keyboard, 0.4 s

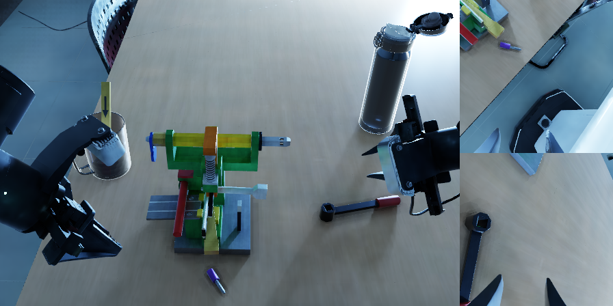R 218 488 540, -71 58 39, -22 -72 66, 29. L -134 403 324, 59 79 17, 57 -26 -78, 32. Camera 600, 0 65 76, 100 0 0

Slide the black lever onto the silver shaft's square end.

R> d25 f27 w7 k12 e2 l4 L> w1 x1
